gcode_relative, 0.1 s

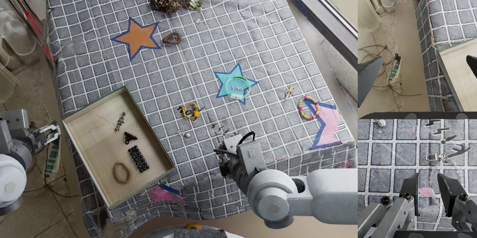R 334 -80 49, 48 18 -86, 35 -94 0, 24. L 378 415 133, 63 14 -77, 23 -97 0, 98. Camera 107 43 966, 34 1 -94, 3 -100 0

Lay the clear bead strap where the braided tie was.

T1 G91 G1 X0.2 Y2.1 Z1.1 A0.1 B-0.1 C0.2 S24.4
T2 G91 G1 X0.0 Y0.0 Z0.0 A0.0 B0.0 C0.0 S98.1
